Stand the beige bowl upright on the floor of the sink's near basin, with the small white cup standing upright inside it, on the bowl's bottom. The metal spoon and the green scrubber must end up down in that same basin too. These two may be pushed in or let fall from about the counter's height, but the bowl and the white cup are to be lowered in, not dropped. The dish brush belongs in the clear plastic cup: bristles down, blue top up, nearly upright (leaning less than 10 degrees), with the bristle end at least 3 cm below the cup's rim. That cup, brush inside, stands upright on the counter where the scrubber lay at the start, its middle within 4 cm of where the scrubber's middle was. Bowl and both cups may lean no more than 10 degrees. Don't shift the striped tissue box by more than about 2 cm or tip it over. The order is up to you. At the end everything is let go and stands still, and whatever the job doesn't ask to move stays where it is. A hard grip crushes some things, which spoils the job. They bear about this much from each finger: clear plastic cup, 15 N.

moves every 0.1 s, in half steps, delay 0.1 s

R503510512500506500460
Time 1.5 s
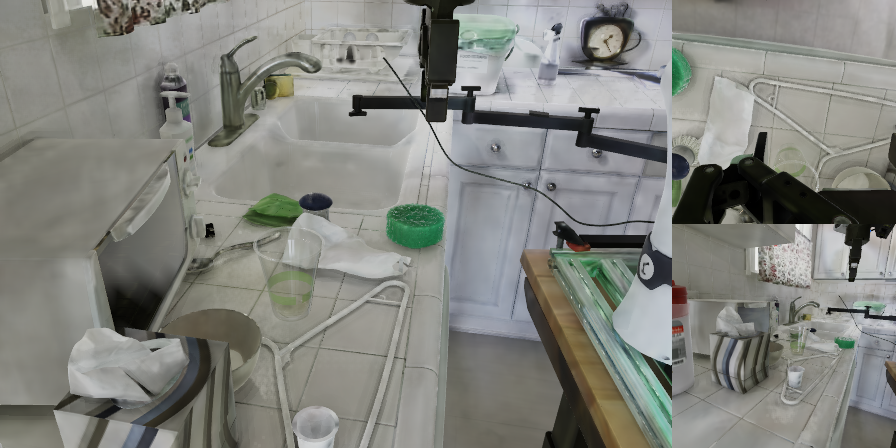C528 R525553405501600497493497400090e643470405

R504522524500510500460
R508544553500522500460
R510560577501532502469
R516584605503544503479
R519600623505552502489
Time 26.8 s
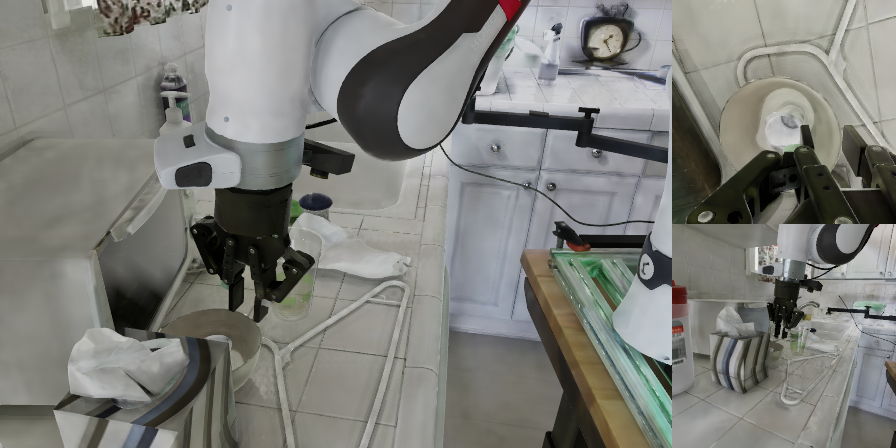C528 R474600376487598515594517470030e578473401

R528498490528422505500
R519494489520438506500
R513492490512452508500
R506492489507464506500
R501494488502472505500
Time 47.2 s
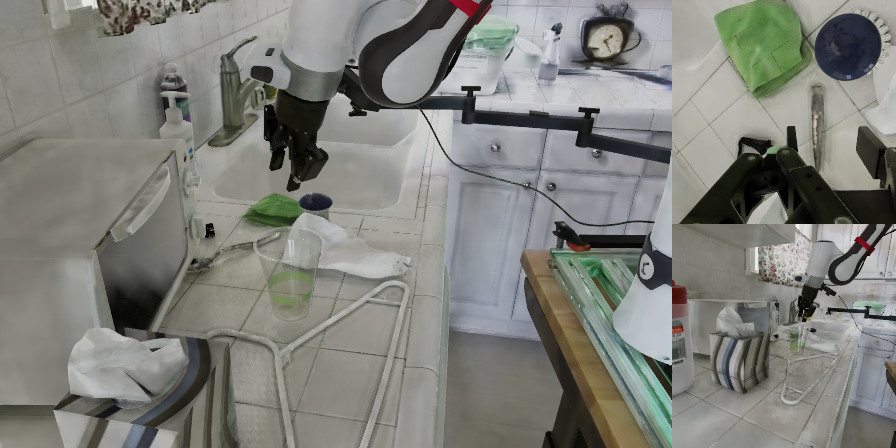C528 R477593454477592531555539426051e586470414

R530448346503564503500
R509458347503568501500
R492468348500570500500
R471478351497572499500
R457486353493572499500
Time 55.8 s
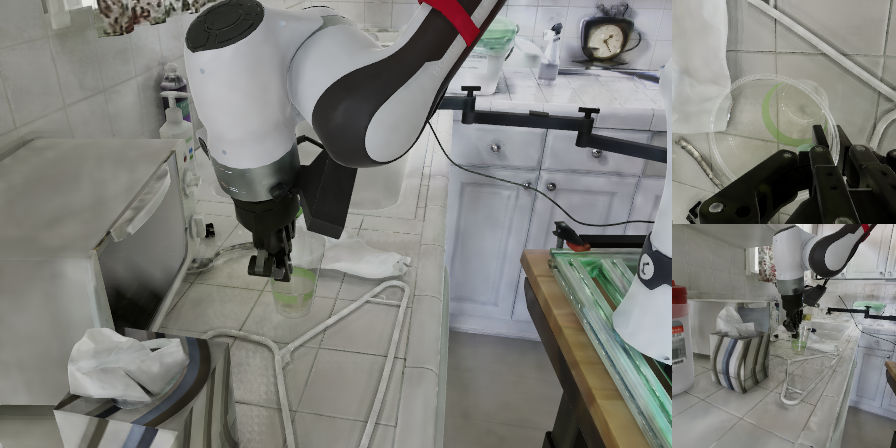C528 R481604403507593535482536408012e573476402

R502488523521500497500
R502482530527500497500
R501468526525500498500
R496456519521500497500
R493442518517502499500
R493432518513502501500
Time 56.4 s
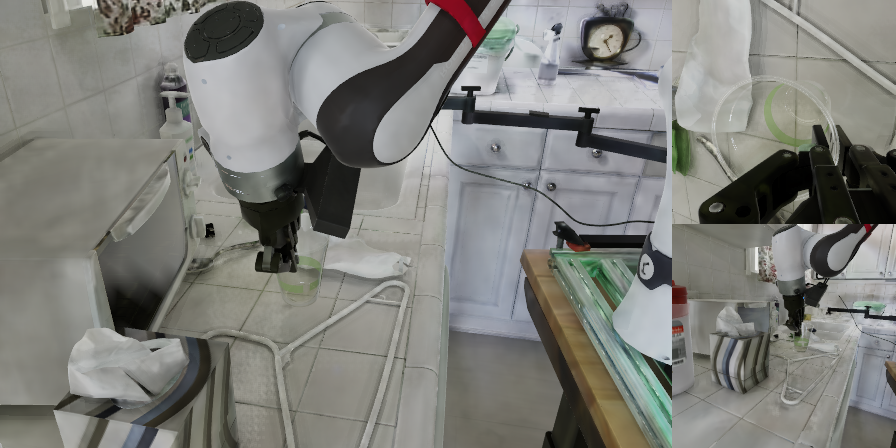C528 R483601406510590543484544412012e575475402

R508426534509504500500
R523424547504506500500
R555420574500512500500
R582416595496516500500
R607428619491518500500
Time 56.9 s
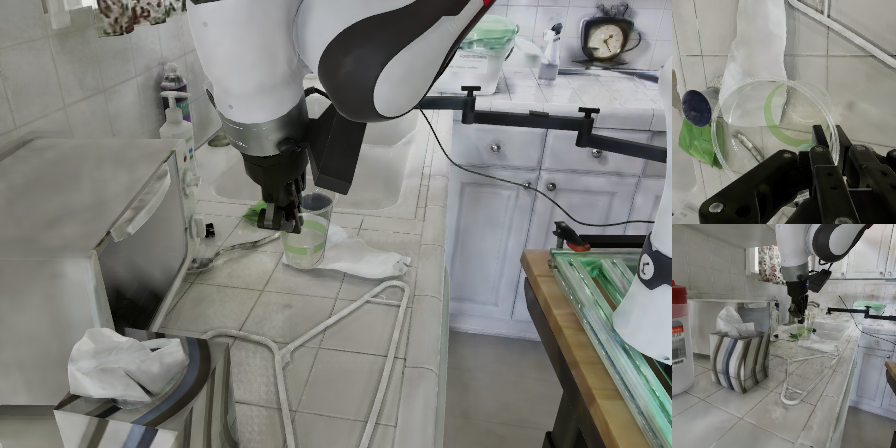C528 R485590413510589544478545414012e582472402

R624438631489520500500
R633472636488522503500
R634500633487522506500
R626530626485520506500
R618546618485520506500
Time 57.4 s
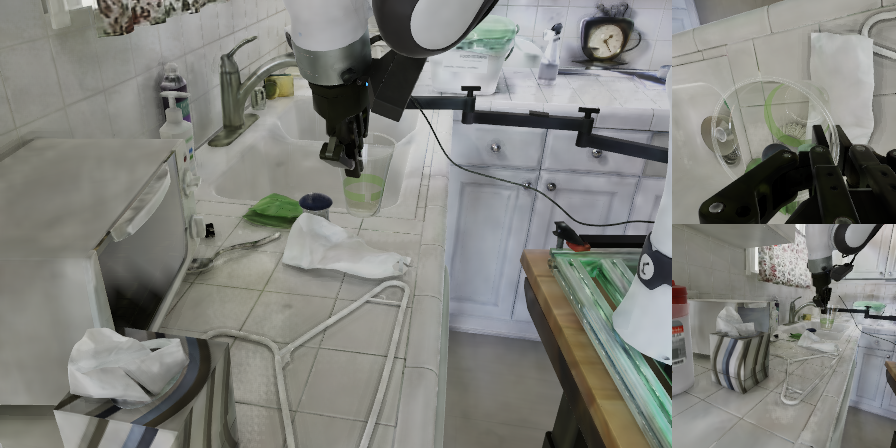C528 R509583441516592535462539416012e603466407

R599548600488516508500
R581544584490514507500
R556532563494508505500
R539522548495504504500
R522512534
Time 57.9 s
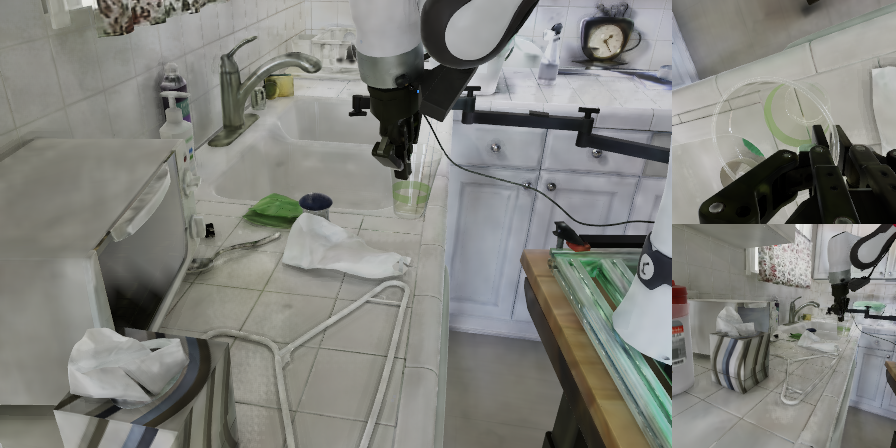C528 R526592457517595526451531418012e611465409

R512506527502500504500
R504500520
R498498516
R496494515
R496494515
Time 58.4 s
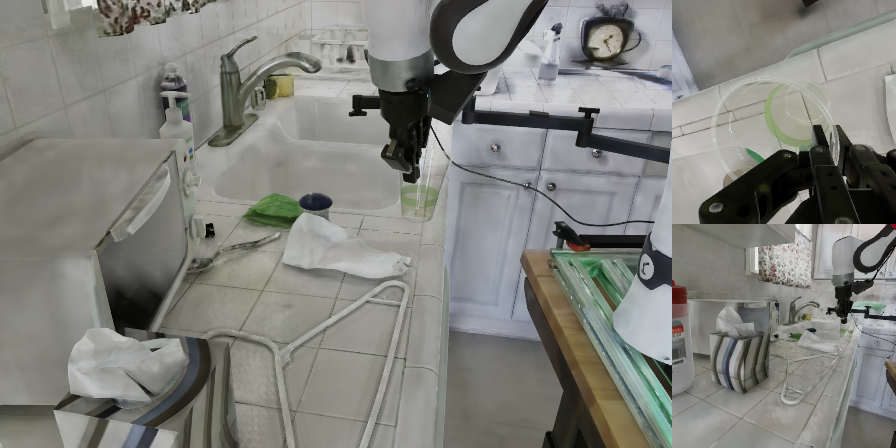C528 R528593458516595525450530419012e612465409

R494494516
R494494516
R496494515
R497494512
R497496508
R497498503
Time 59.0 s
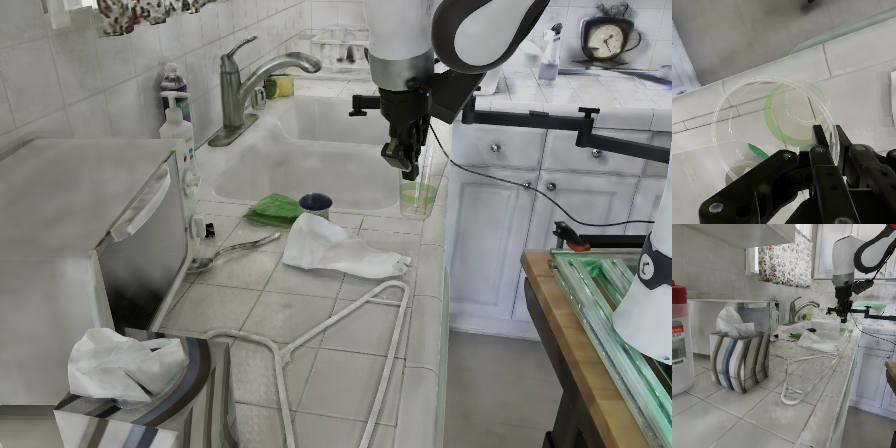C528 R528593460516595527451531419012e611465409

R496498502
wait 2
R498520501
R498542501
R498560501
R502574499
R502568499
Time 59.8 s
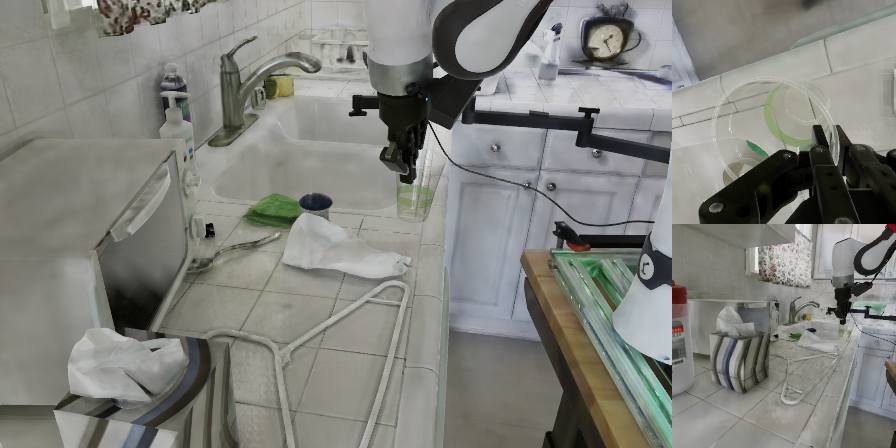C528 R527597460514595527452531418012e609465410

R501556497
R501538497
R501524497
R502516499
R502512499
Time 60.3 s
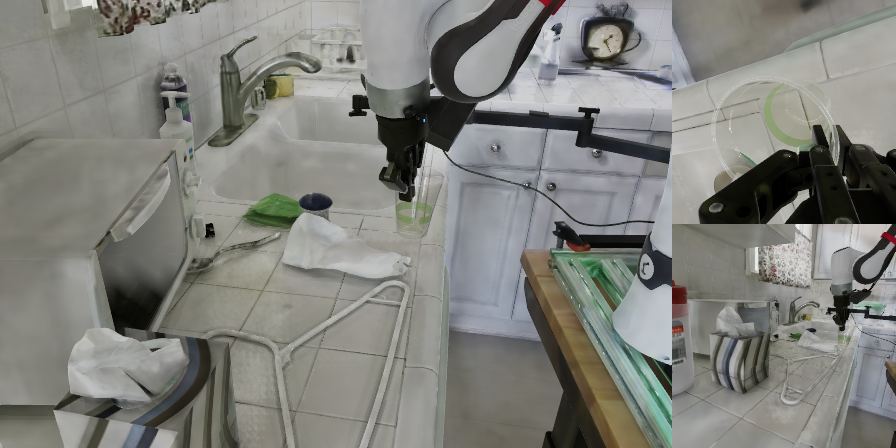C528 R527603460515595527453531417012e604466412

R502510499
R502508499
R502506499499502498527
R502502499499500498527
R500500500497500499524
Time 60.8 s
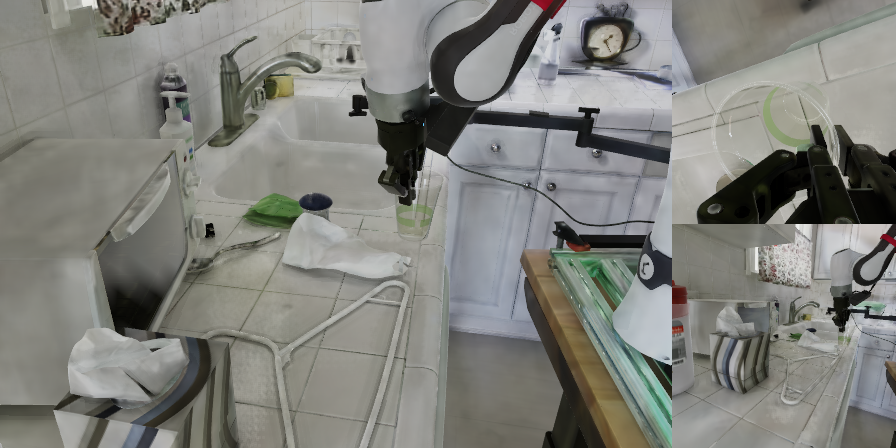C528 R527604460516595527451531419024e603466412

R500498500498500501514
hold
hold
hold
hold
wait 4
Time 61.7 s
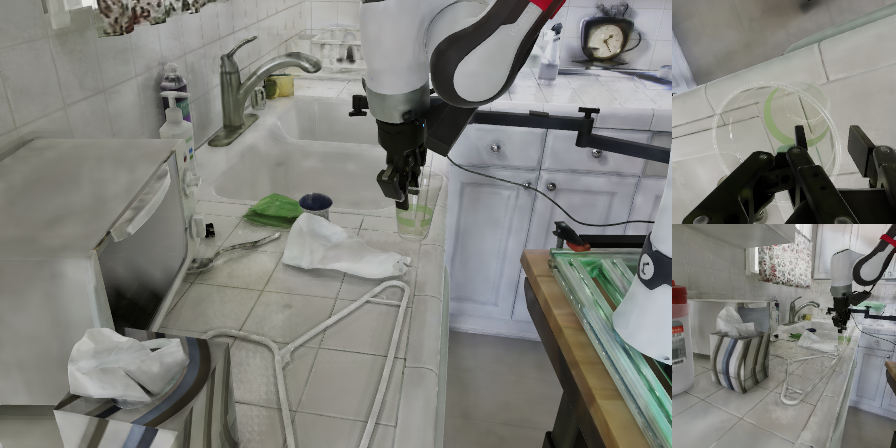C528 R527604460516595526450531419039e602466412

hold
hold
hold
hold
R496478495
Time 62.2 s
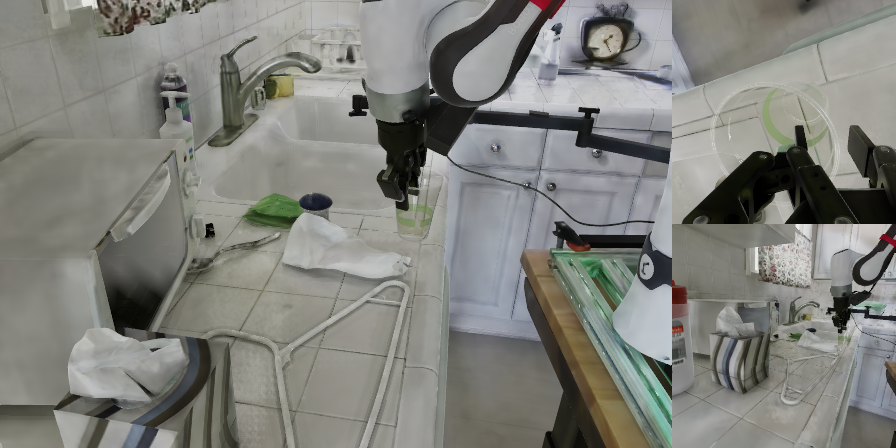C528 R527604460516595526451530418039e603466412

R493460490
R487432482
R486410473
R472422475497506499540
R461442480494510501540
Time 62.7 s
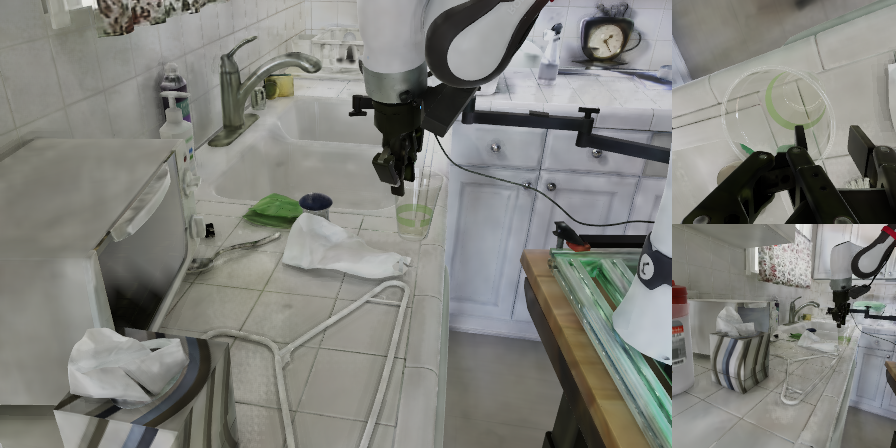C528 R524594459513596525449528418041e606465411

R434474494486518504540
R412498509483526505531
R381516522477532508521
R360528534474538510511
R362536539478534510500
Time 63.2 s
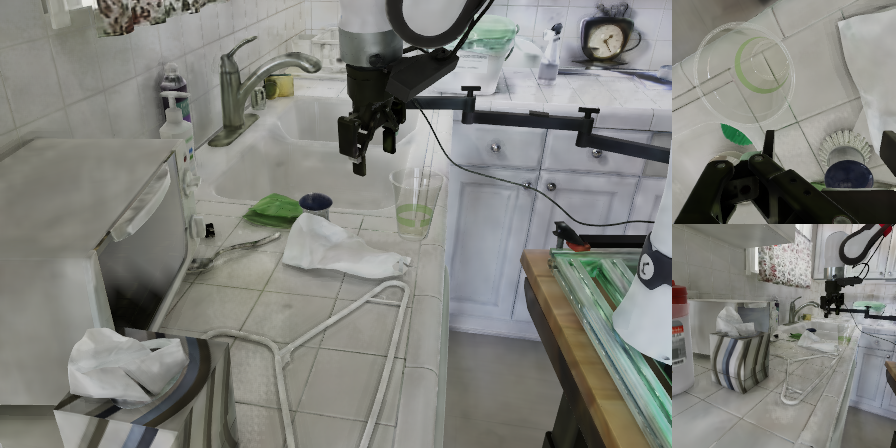C528 R511589459507599513437514424082e604466411

R372538542482530508500
R398538537487522506500
R419534529491518504500
R443528523495512502500
R459524516496508502500
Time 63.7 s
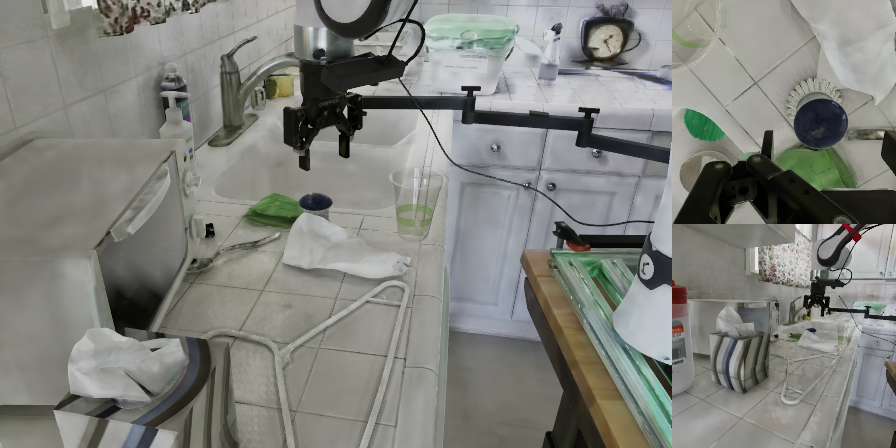C528 R492592464500600501424501435083e587470416

R474520510
R485518505
R490518502
R493518499
R493518499
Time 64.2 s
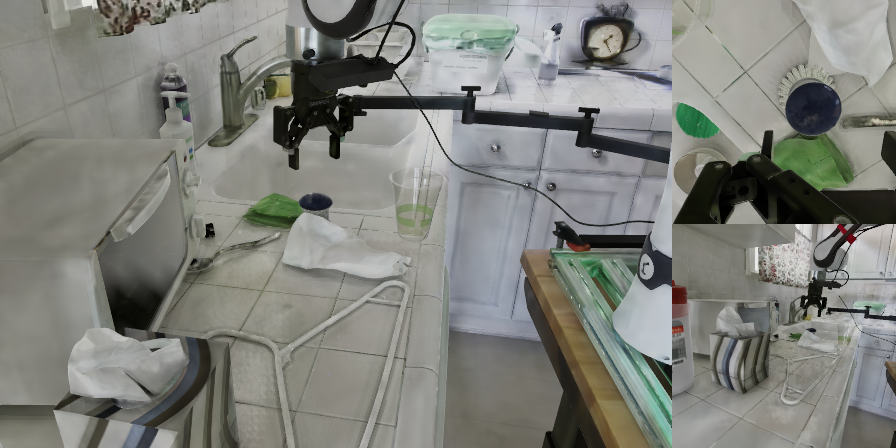C528 R488592466499600500423499436083e584472418

R494518501
R493516499
R493512499
R495506498
R497500497
R498498496
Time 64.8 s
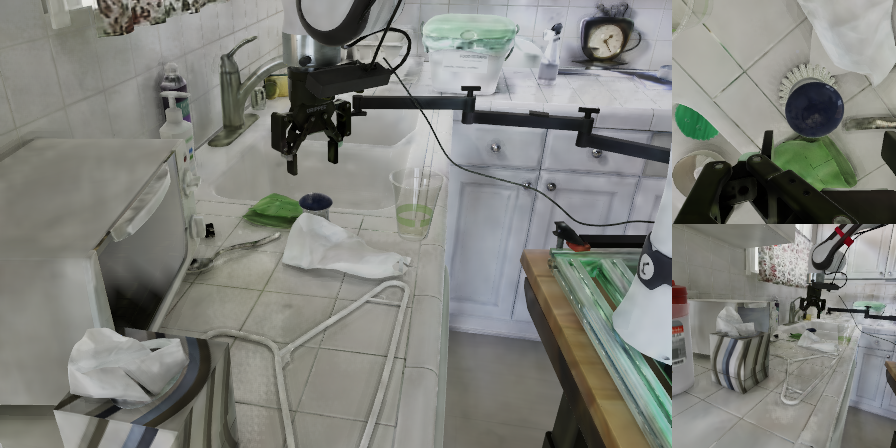C528 R487595467500600500423500436083e581473418

R500496496
R503496497
R503496497
R504498498
R504498498
R504498498
R504498498
R504498498
R504498498
R504498498
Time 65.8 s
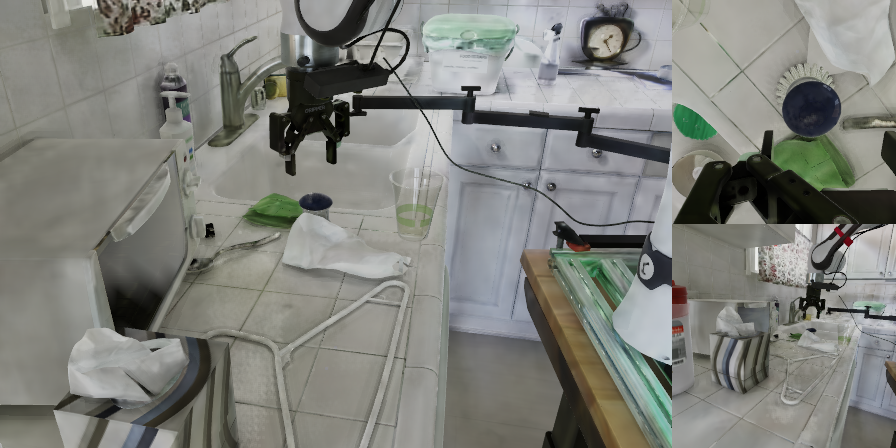C528 R487595466500600500423500436083e581473418

R504498498
R504498498
R504498498
R504498498
R505500498
R506500499
R504500500
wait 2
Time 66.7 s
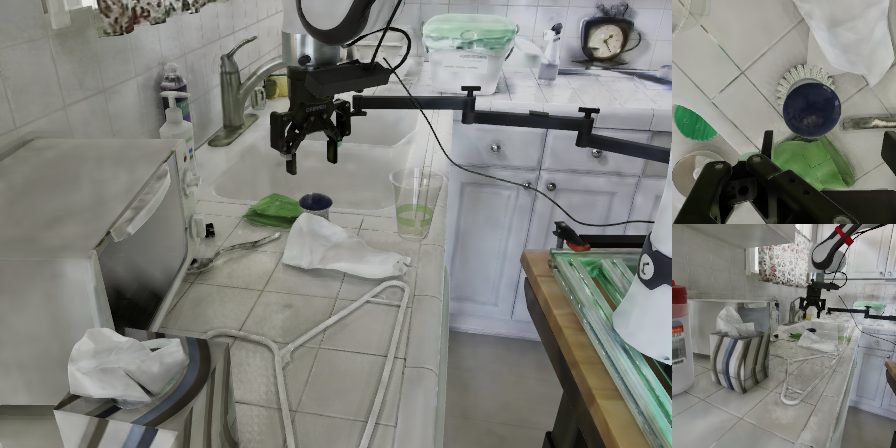C528 R487594466500600500423500437083e581472418

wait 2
R503520501
R505538502
R506568504
R501592506
R494596507
R490590507
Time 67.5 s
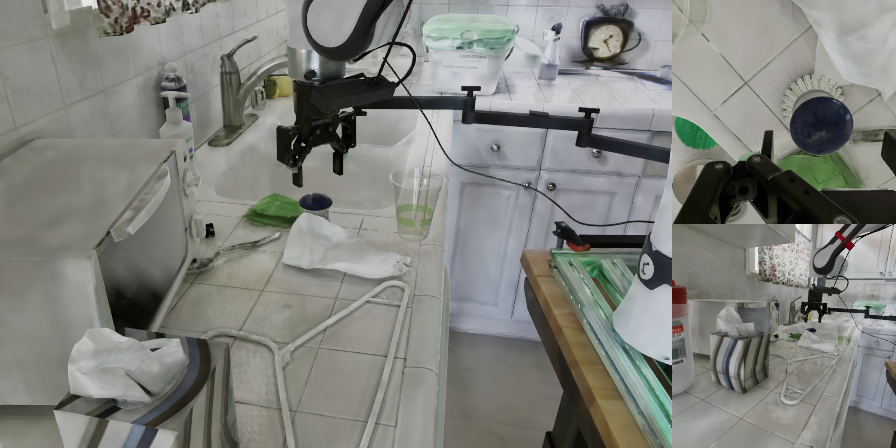C528 R490601466501600500422500437083e580473419

R486568508
R484550509
R484530509
R484518509
R484512509
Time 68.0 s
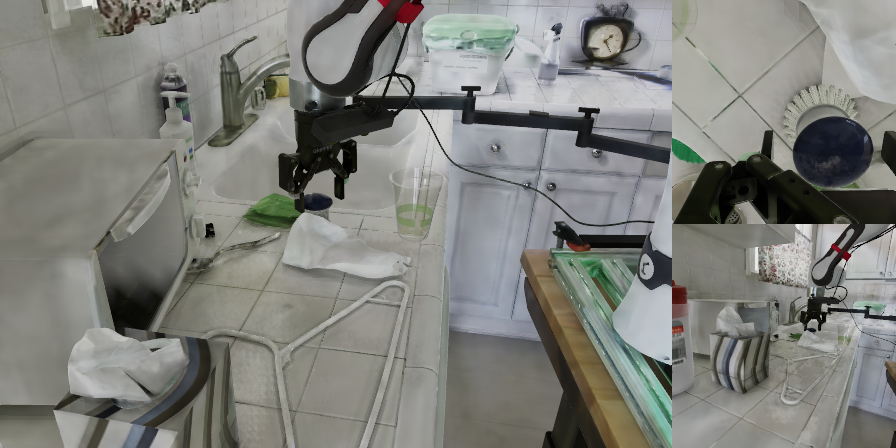C528 R490611465501600500422501438083e574476420

R484510509
R488512508
R490510507
R492506506499498498460
R493502503499500498460
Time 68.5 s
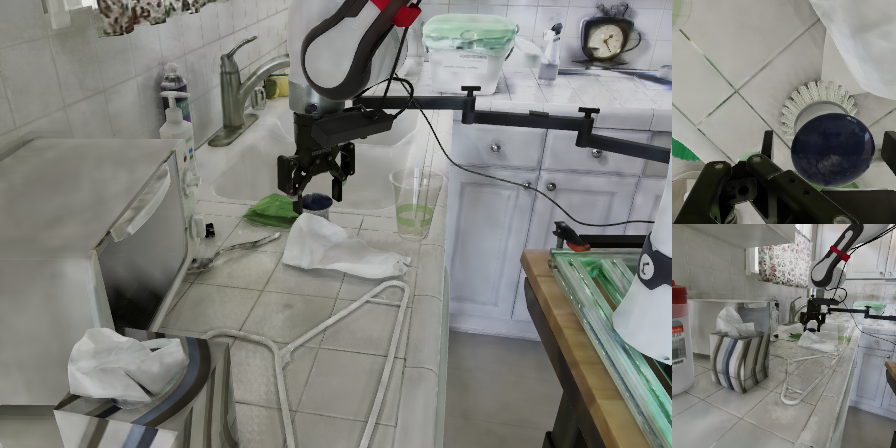C528 R489613466500600500423500437079e573477421

R496500502499500498460
R500498500499500498460
R504498498499500498460
R505498498499500498460
R505498498499500498460
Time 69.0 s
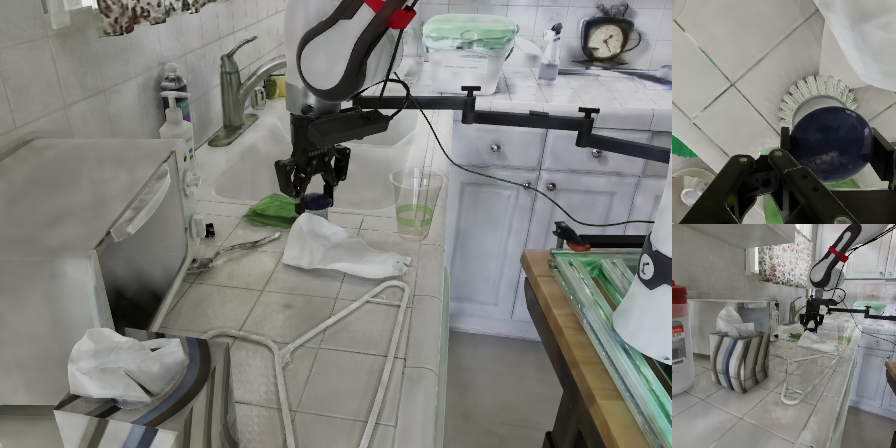C528 R488613467500600500423500437060e572478421

R505498498
R505498498
R505498498
R504498498
R504498498
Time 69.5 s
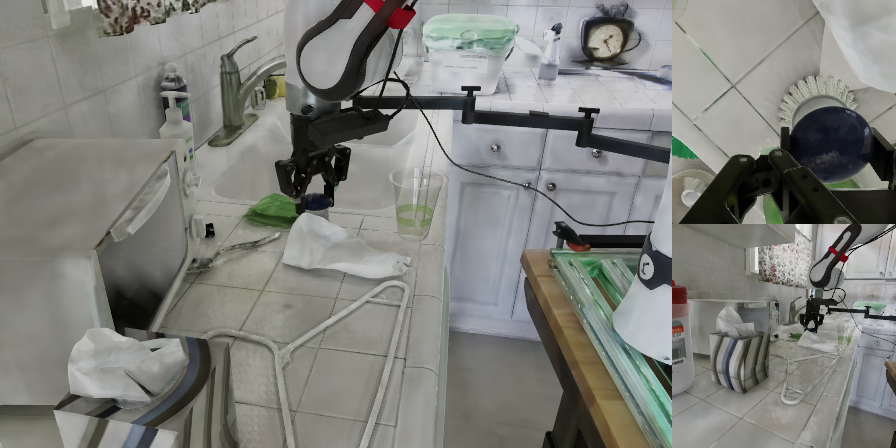C528 R488613467501600500423500437060e573478421

R504498498
R504498498
R504498498
R504498498
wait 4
R502480499
R503460501
R511430510
R521406523
R544382540
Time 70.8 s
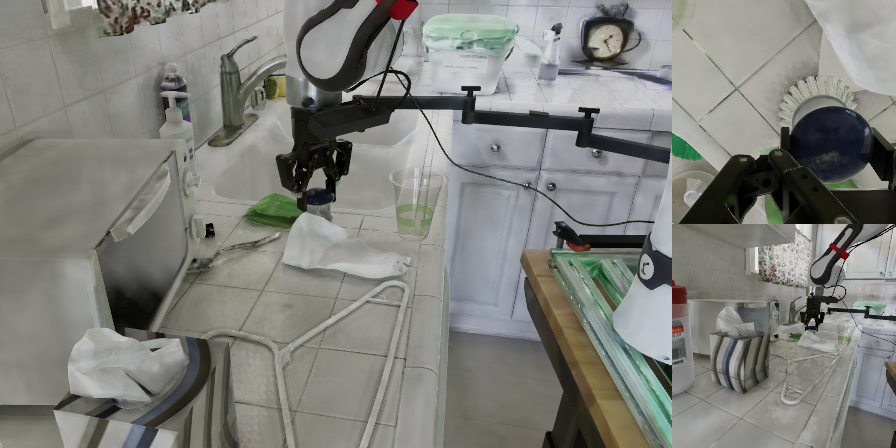C528 R489608466501600498422500437060e576476420

R562368551
R583356544
R597350531
R604364507
R604382489
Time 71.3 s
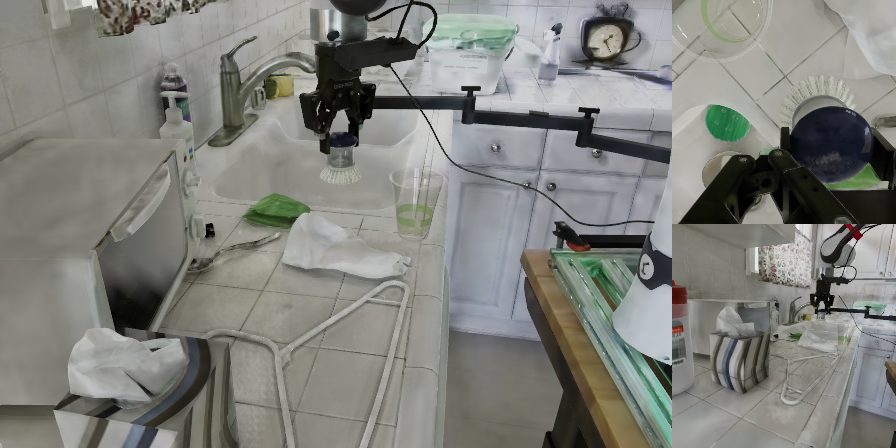C528 R502582474502600498422500437060e594468417

R613428478
R620468475
R617510478
R610536482
R584542487506500504490
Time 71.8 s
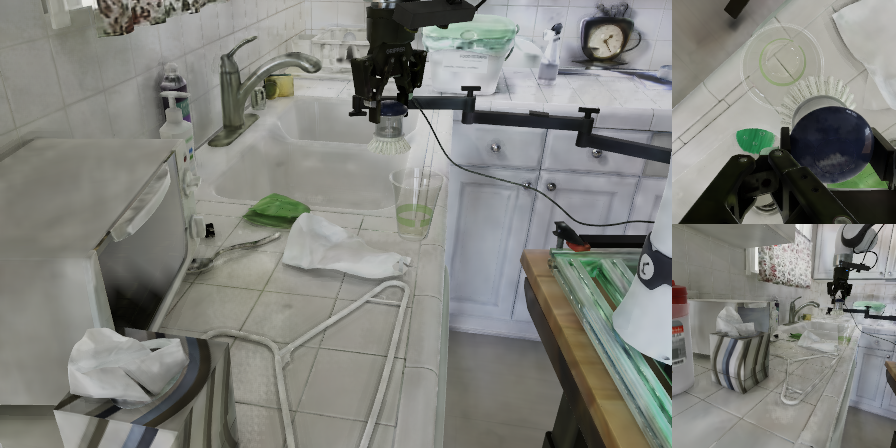C528 R523575469503600497422500437060e614465411

R559538496507500506490
R534528502508500508490
R518518507508500508490
R506508513508498508490
R498502516508498508490
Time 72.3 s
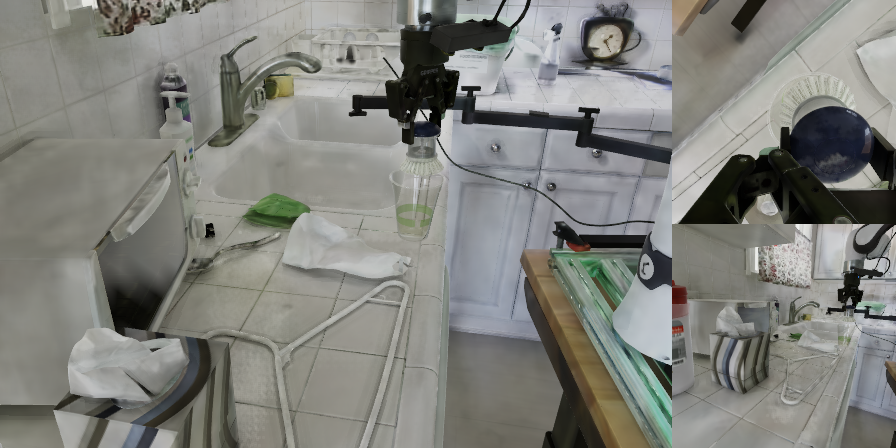C528 R532581466503600497422501437060e621465408

R495498518508498508490
R494496520507500506490
R494496520507500506490
R494496520507500506490
R494496516507500506490
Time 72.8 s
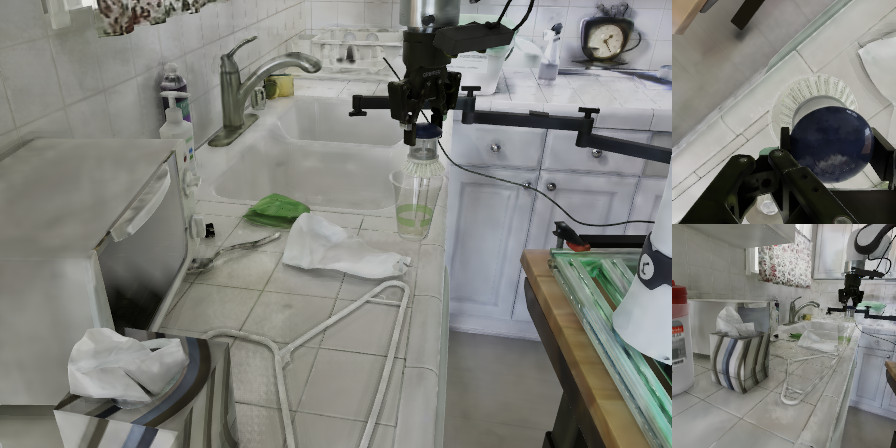C528 R532581466502600498422500437060e622465408

R496498511
R497498503
hold
hold
hold
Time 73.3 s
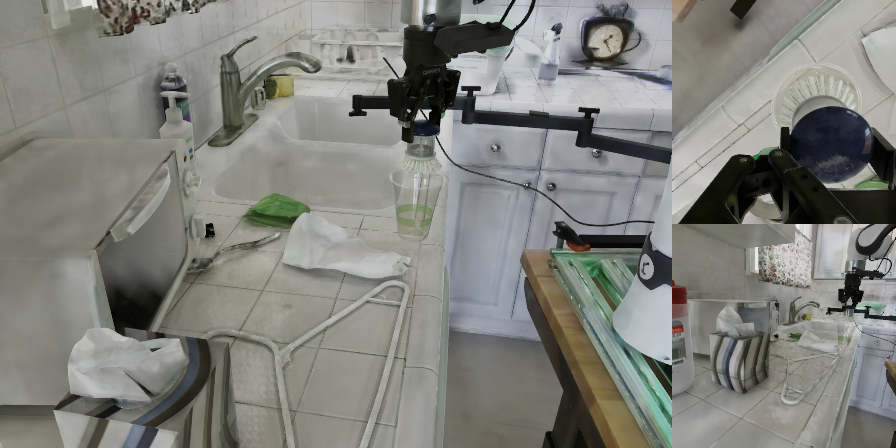C528 R532580468500600500423500437060e623465408

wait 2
R499512498
R498524496
R498534496
R499542498
R498544501
R496546502
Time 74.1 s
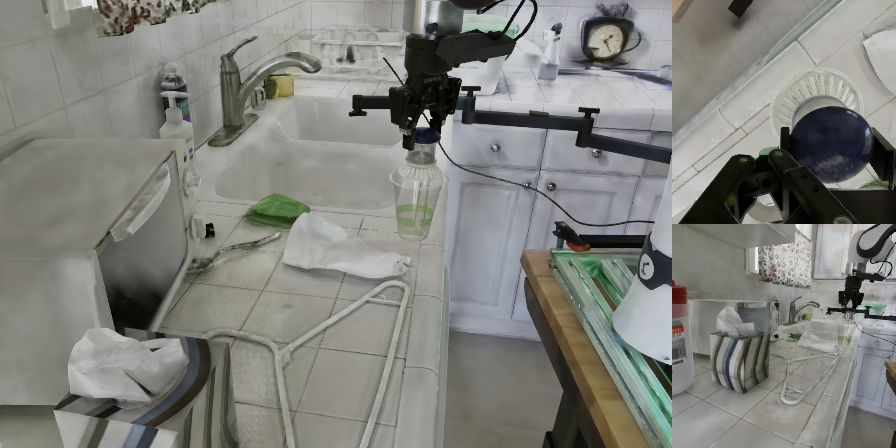C528 R532584467499600501423500437060e623465408

R495546504
R495546504
R495542504
R495538502
R495528502
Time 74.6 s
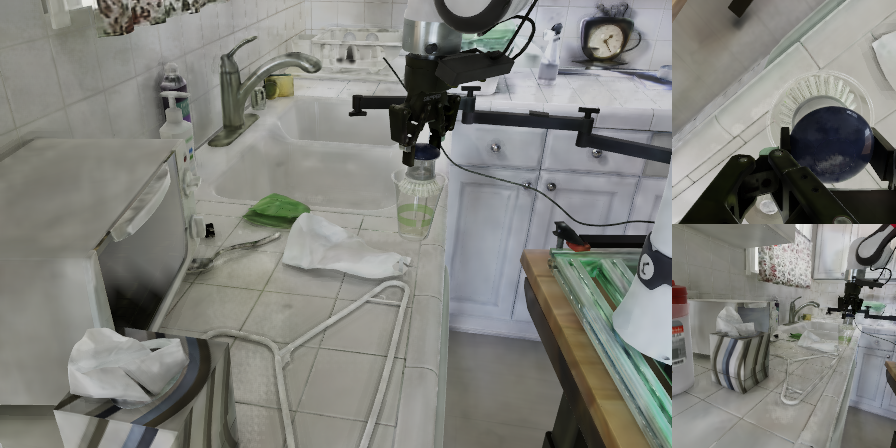C528 R532591467499600501423500437060e619465409

R492518501
R492512501
R492508501
R494508501
R494508501
R494506501497502499519
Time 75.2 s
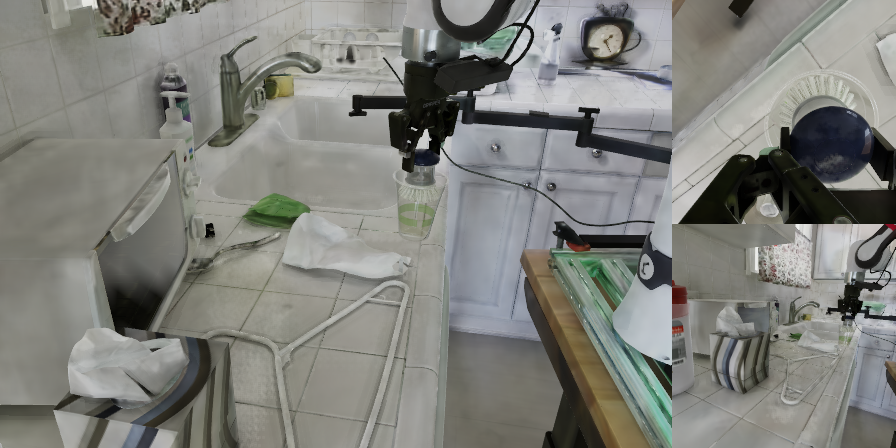C528 R533593467500600501423501437060e617465410

R492504501497500499519
R491502500497500499519
R491500500497500499512
R495500498
hold
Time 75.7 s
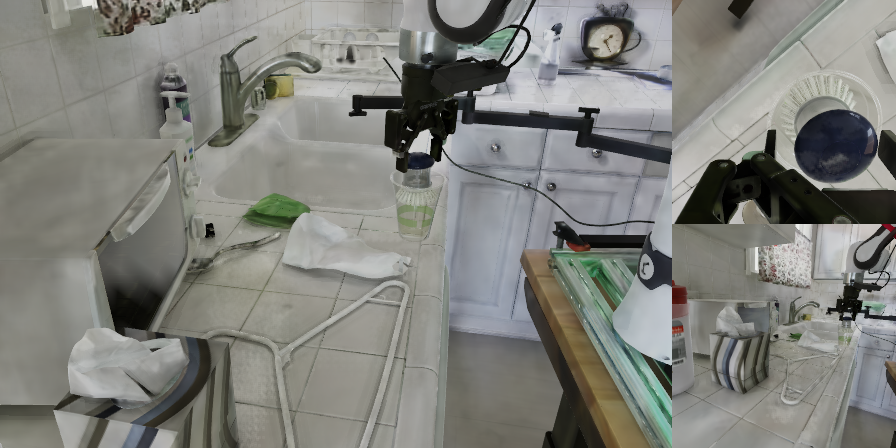C528 R532594468500600501422500437079e616465411

hold
R504498498
R505498498
R505498498
R505498498
R503498497
hold
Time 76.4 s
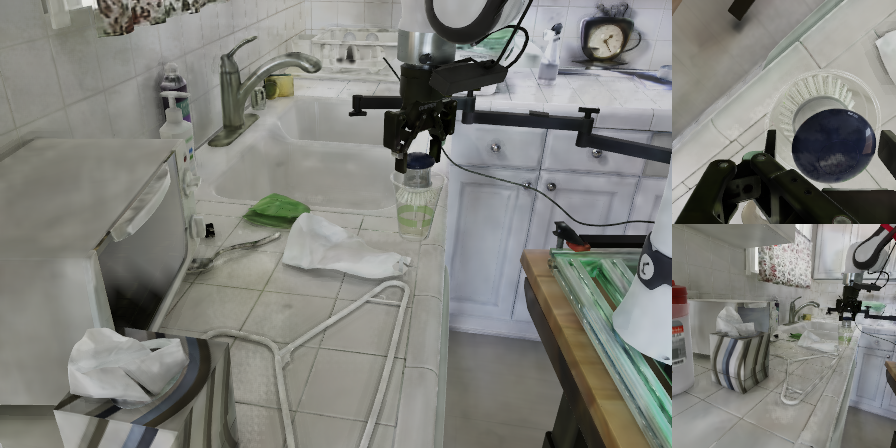C528 R531594468501600500422501437079e615465411

hold
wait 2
R500478500
R500458500
R500424500
R499396498
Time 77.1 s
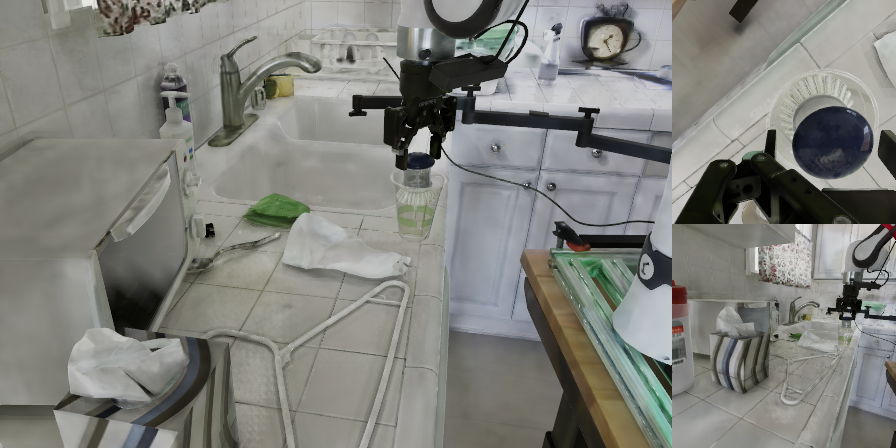C528 R532591468501600499422501437079e616465411

R489400496502492504492
R482416493504486505492
R460452489507470506494
R440482487510458507500
R412508484512442508500
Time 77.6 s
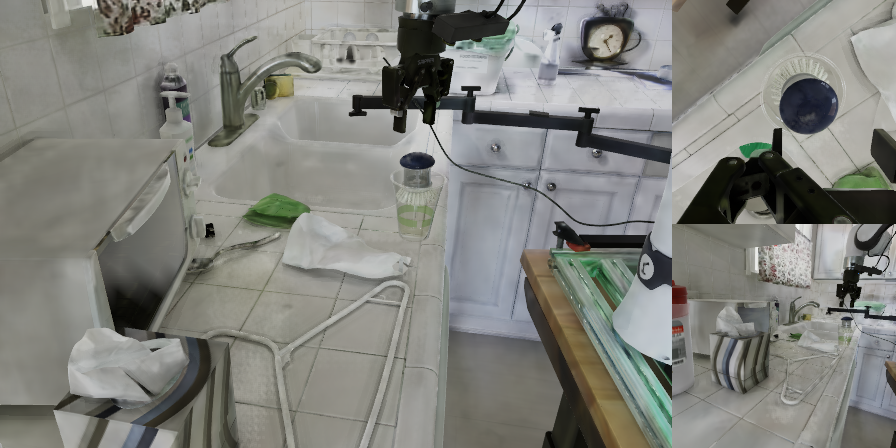C528 R527575466498600500430498428070e622465409

R389522486514432511500
R372542489513424514500
R364554490511420515500
R362570496509420516500
R364578499509422516500
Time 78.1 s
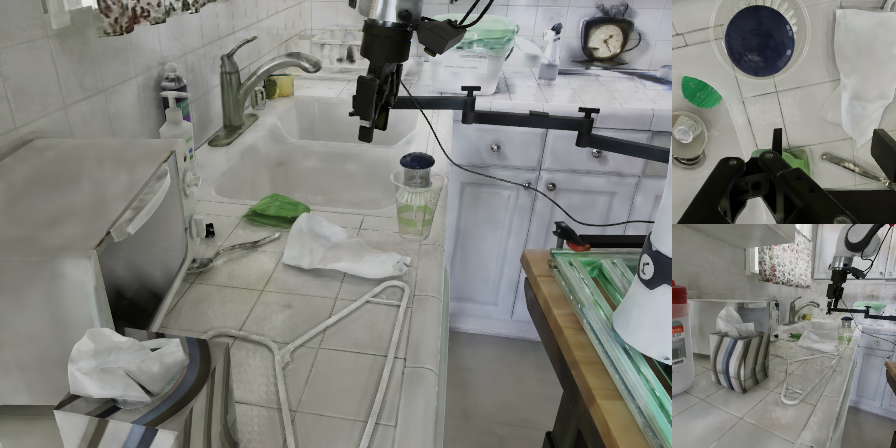C528 R507580460488599501472498404070e612465411

R364584504507422516500
R364586504505422517500
R362582504505420517500
R360576505504420520500
R362566504504422518500
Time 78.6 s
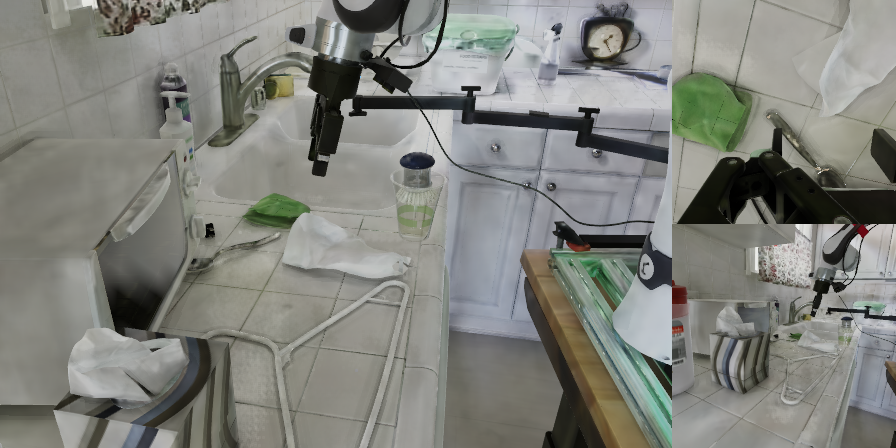C528 R485592456478597491523496403070e590469415

R363558502502424519500
R382548504500434515500
R400540507496442511500
R424530512497456508500
R440524513496468506500
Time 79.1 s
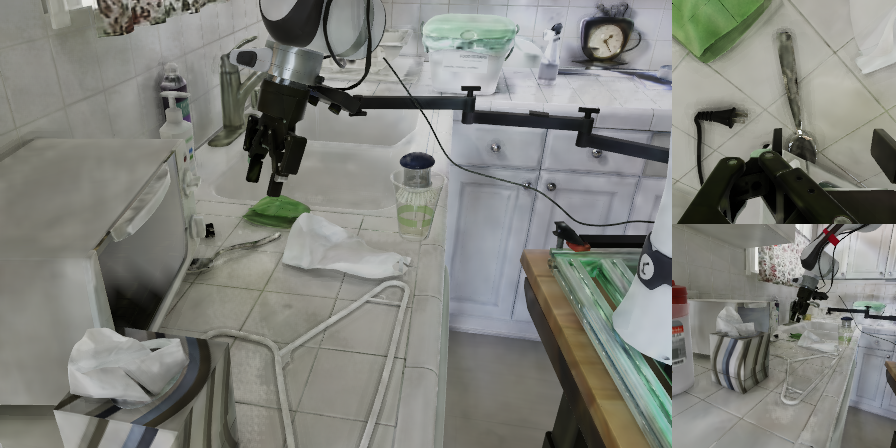C528 R465598453475595480562500421070e573477417

R457520512497480503500
R469518509497486503500
R481516511498492501500
R490516511
R494514511
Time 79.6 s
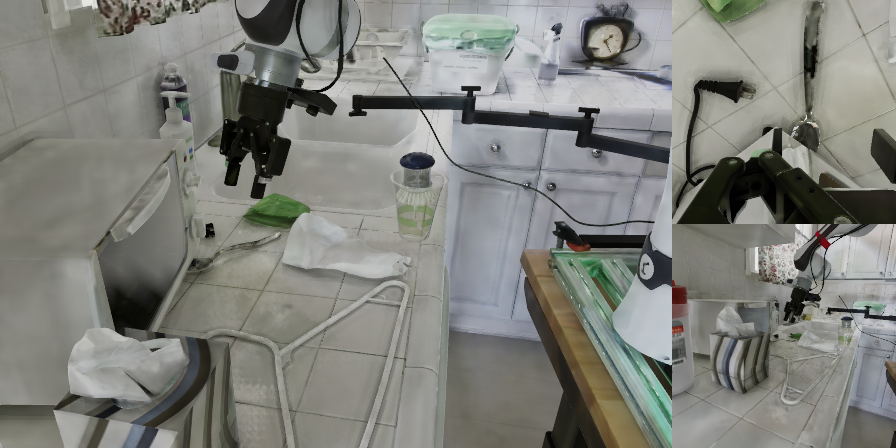C528 R459599453476594476570500429070e568481420

R497514512
R499516512
R499516512
R500514511
R500510509
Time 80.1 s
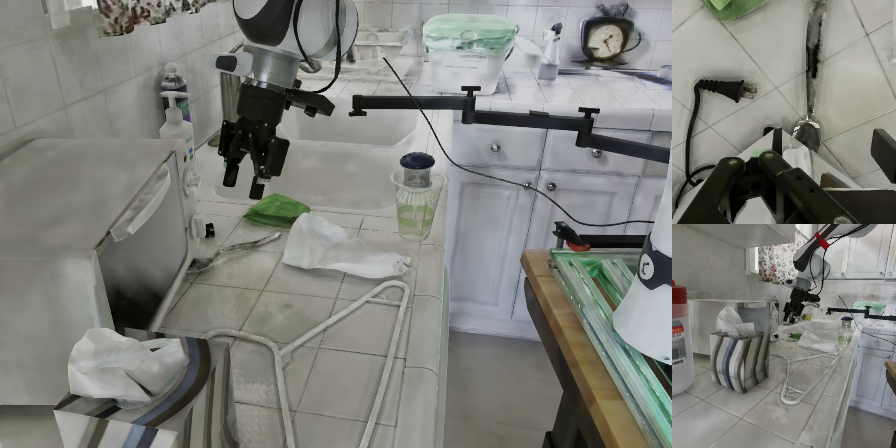C528 R459600454476594475570499428070e567481421

R498506505
hold
hold
hold
hold
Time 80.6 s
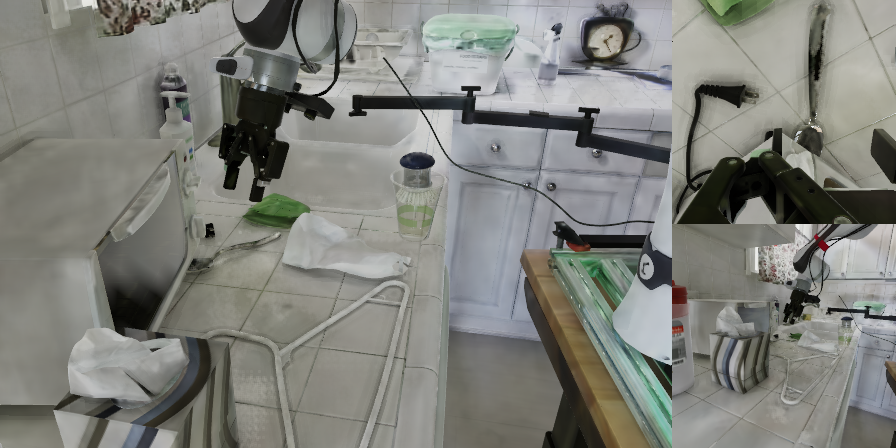C528 R459601454476594475570499428070e566482422

hold
hold
hold
hold
hold
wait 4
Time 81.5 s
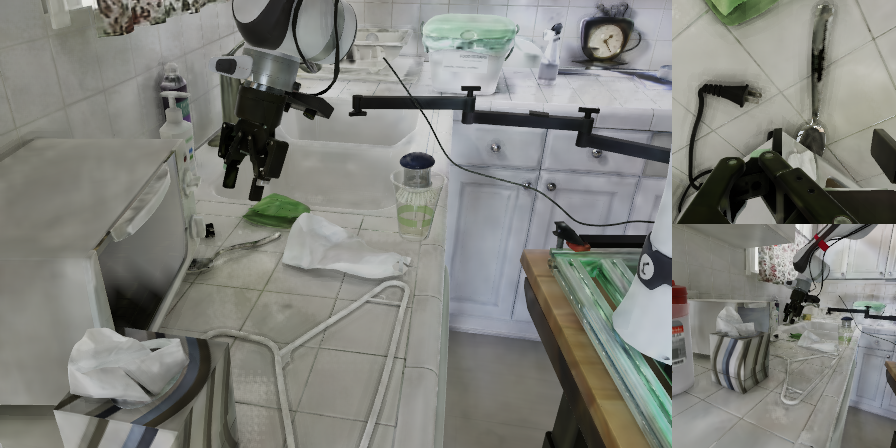C528 R459601455476594476570500428070e566482422

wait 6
R512504508500500500468
R523512516500498500468
R525518517500498500471
R523522518501496502482
R510538509499496503492
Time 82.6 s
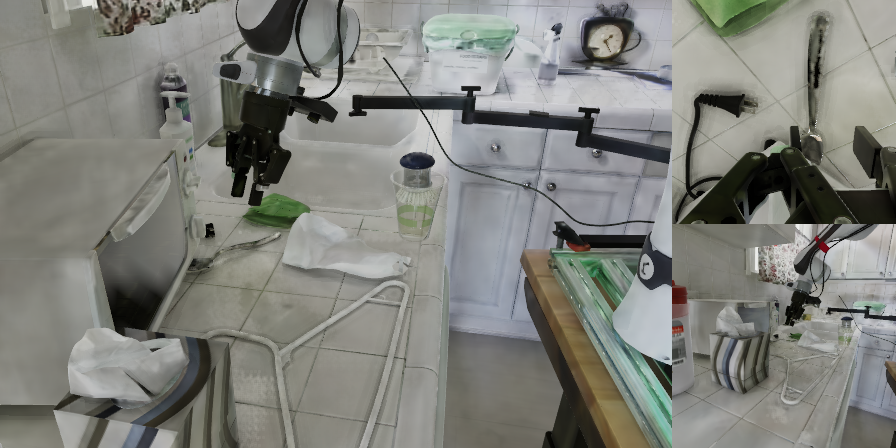C528 R461603456477594476570499428042e566482422

R497556497
R484574488
R475588483
R471580484
R471568489
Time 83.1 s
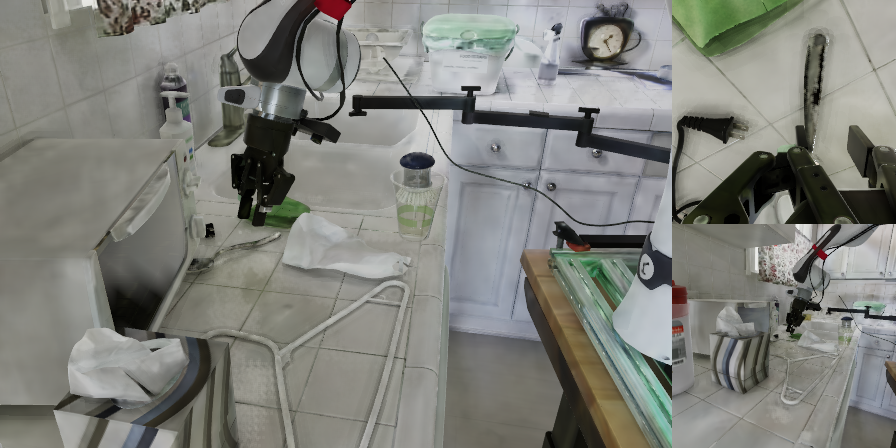C528 R462615454478595477570500429038e562486422

R472546495495498504500
R471530500496500506500
R473514503496500506500
R476506504496498506500
R477502503496498506500
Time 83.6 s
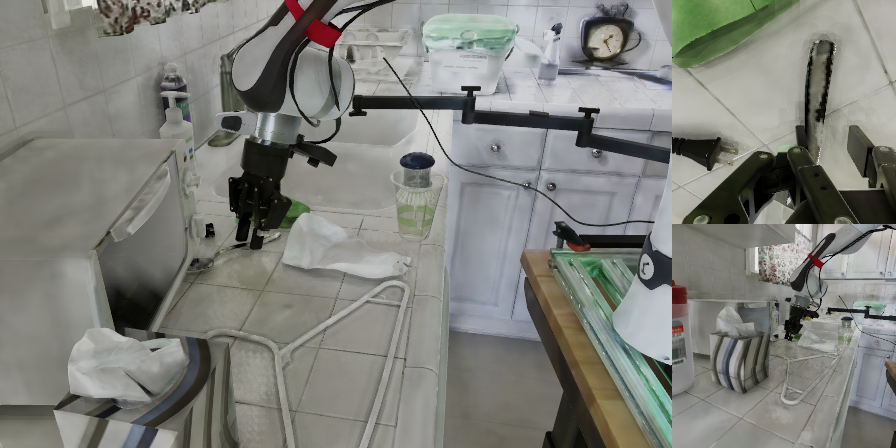C528 R460621453478595478570500429038e558489423

R479502503495498504500
R481502502495498504500
R483504501495498504500
R486504502495498504462
R490504502496500502462
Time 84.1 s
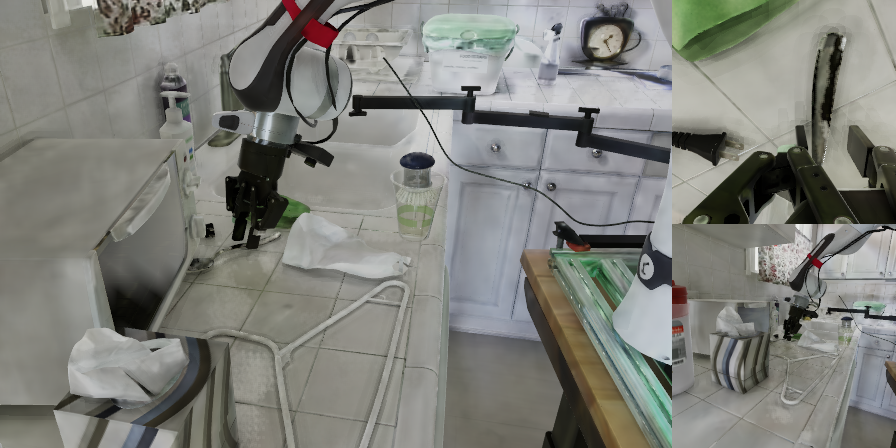C528 R459621453477595477571500429037e558490423

R496502502496500502465
R500500500498500501476
R503498497497500499486
R503498497497500499486
R503498497499500498487
